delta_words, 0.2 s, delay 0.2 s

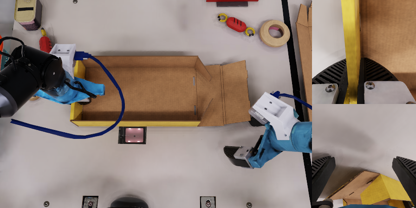R 204 656 103, -47 87 15, -67 -24 -70, 95. L -201 660 195, 1 100 7, 100 -1 0, 10. Camera 834, -1 96 27, 100 1 0

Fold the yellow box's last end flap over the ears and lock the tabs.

R left 17 up 4 away 15 tipaway 3 ccw 1 tipleft 3 open 1 L close 10
